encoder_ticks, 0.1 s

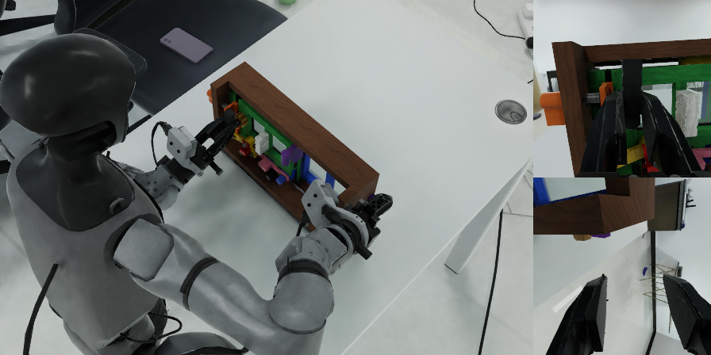R joints -34 -102 51 -37 25 30 -15, 319 -246 180, 88 4 -48, 48 -11 87, 46. L joints -22 31 -59 12 -5 -38 61, 304 67 132, 94 -10 34, -9 -99 -6, 14. Camera -168 -475 1054, 40 38 -84, 69 -72 0
1657,891,2630,1628,2333,2385,1882,46,1800,2405,1374,2189,1989,1616,2742,14

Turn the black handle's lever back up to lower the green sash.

1657,891,2630,1628,2333,2385,1882,47,1803,2383,1379,2217,1953,1547,2732,0
